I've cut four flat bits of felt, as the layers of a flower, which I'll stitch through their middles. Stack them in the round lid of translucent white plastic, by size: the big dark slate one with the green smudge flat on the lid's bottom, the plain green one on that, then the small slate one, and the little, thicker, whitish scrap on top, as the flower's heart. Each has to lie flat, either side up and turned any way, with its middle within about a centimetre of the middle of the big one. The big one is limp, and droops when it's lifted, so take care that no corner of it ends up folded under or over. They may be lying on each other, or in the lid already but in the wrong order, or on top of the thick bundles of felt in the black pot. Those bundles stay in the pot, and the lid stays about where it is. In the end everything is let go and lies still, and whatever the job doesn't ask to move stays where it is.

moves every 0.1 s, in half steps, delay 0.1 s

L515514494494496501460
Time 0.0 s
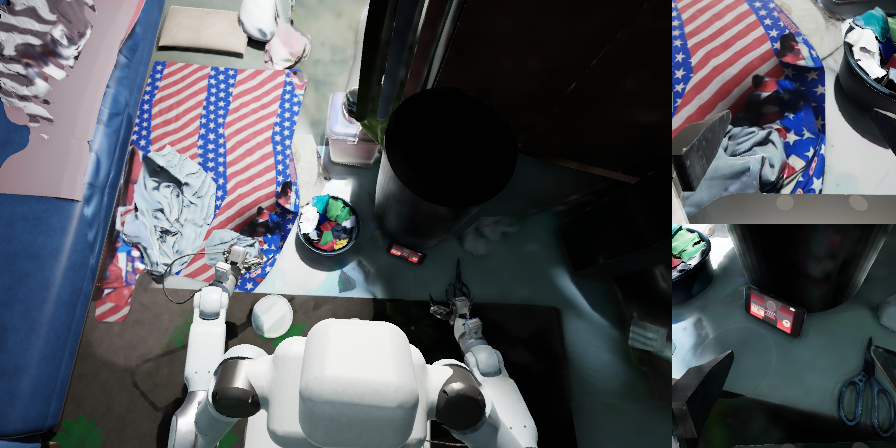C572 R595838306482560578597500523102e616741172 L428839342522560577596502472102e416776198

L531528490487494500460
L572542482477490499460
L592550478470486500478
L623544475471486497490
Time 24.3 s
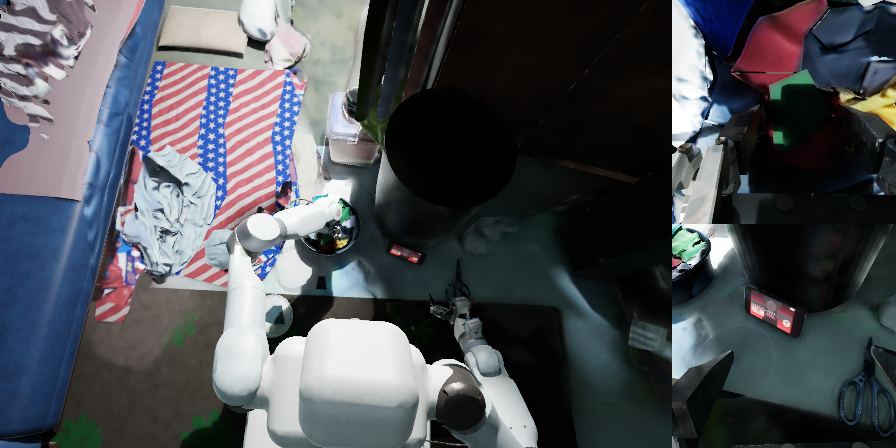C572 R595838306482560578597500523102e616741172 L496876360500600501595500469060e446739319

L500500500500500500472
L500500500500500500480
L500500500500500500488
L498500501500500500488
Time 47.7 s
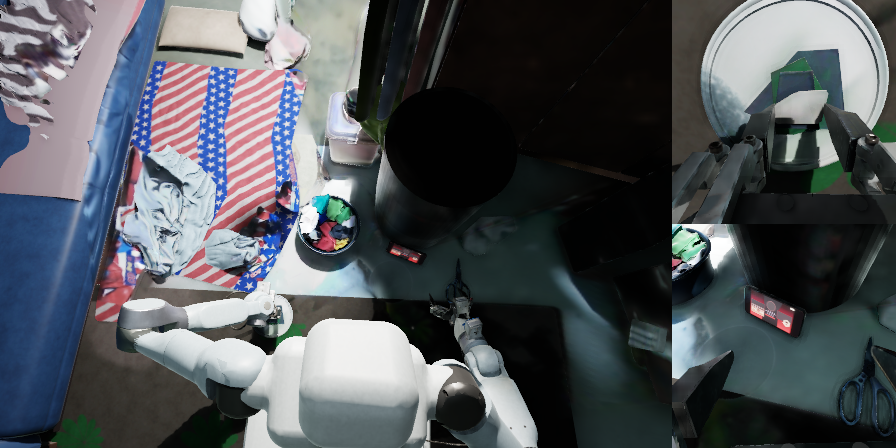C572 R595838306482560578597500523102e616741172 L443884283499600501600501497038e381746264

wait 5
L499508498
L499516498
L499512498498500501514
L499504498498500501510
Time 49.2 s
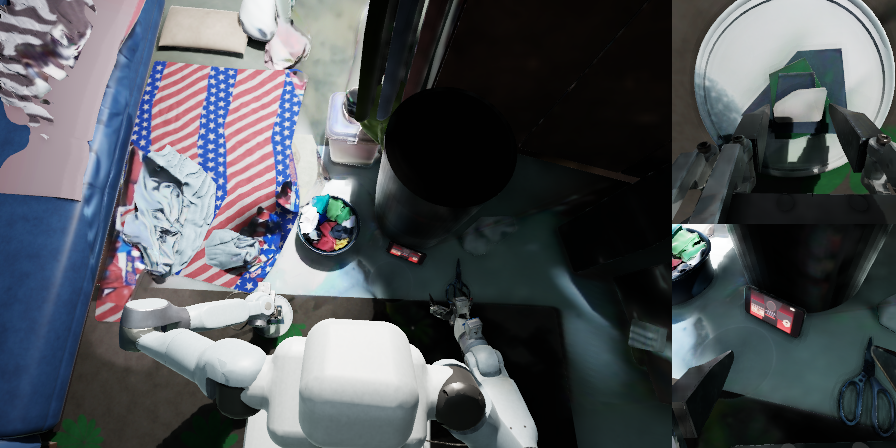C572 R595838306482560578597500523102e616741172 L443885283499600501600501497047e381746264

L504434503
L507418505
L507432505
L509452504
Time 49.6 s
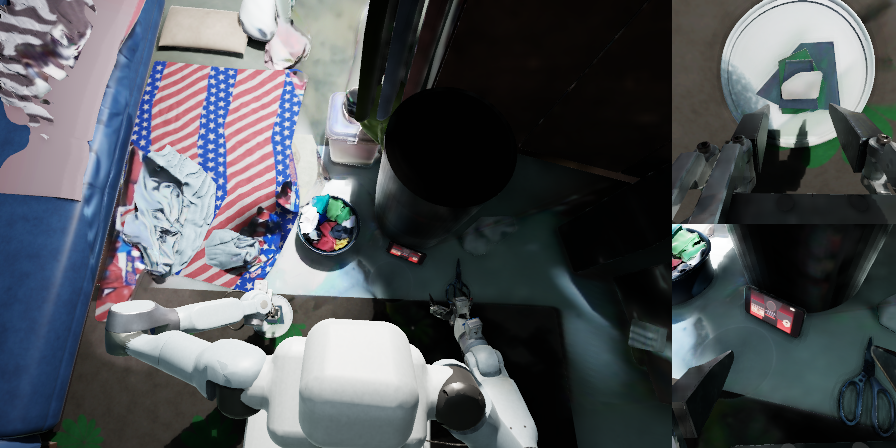C572 R595838306482560578597500523102e616741172 L442873283499600501600501497047e377740262

L505476502
L504490503
hold
hold
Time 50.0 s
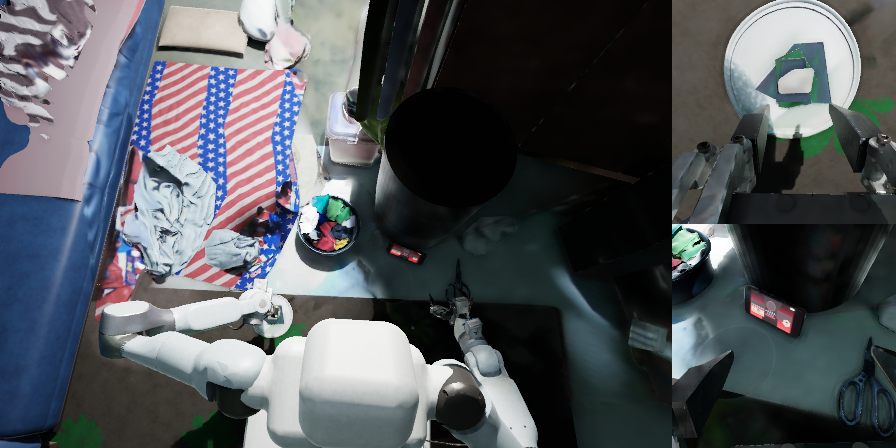C572 R595838306482560578597500523102e616741172 L443869283499600501600501497047e376737261

hold
hold
hold
hold
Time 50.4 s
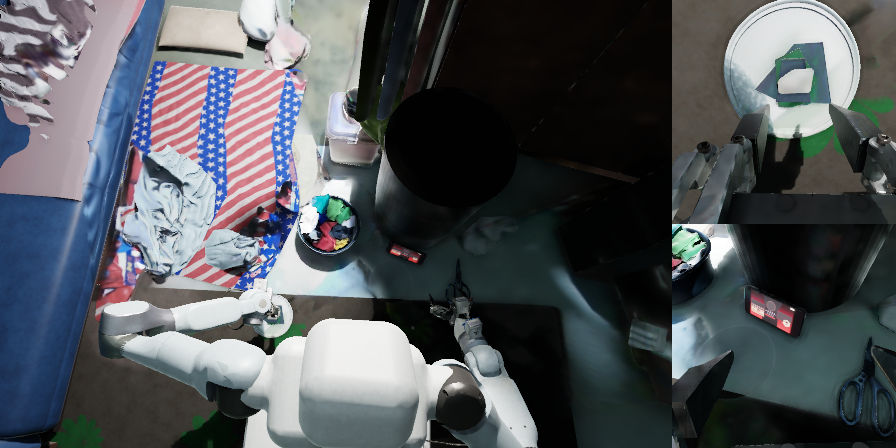C572 R595838306482560578597500523102e616741172 L443868283499600501600501497047e376737261

hold
hold
hold
hold
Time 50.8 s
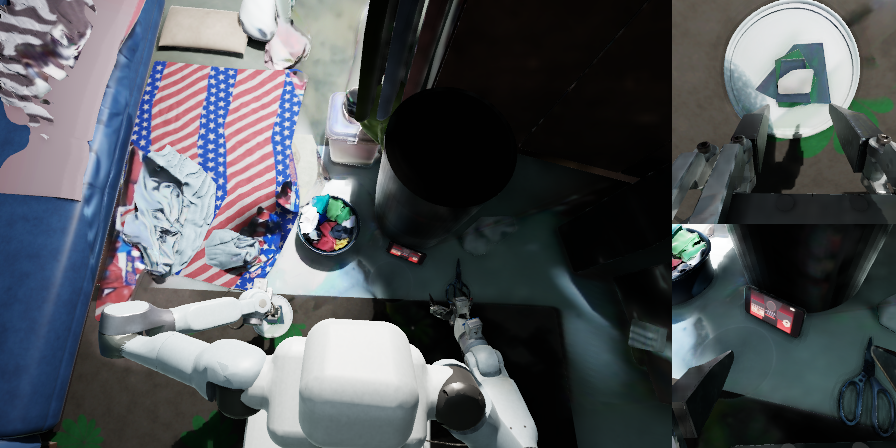C572 R595838306482560578597500523102e616741172 L443868283499600501600501497047e376737261

hold
hold
hold
hold
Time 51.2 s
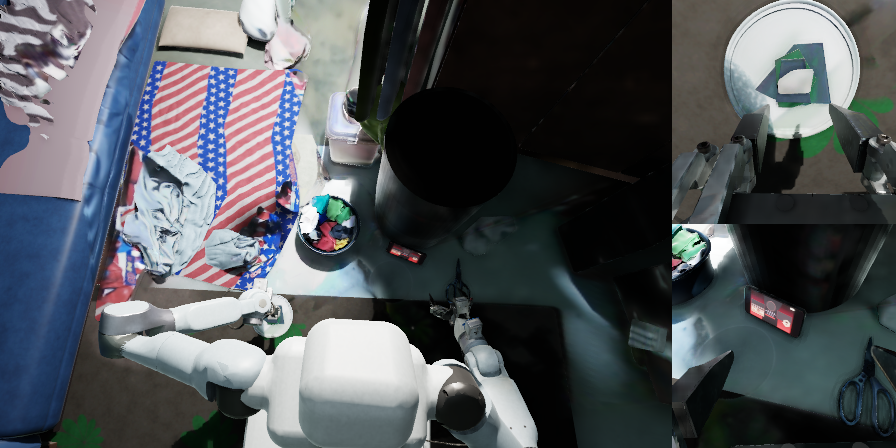C572 R595838306482560578597500523102e616741172 L443868283499600501600501497047e376737261

done
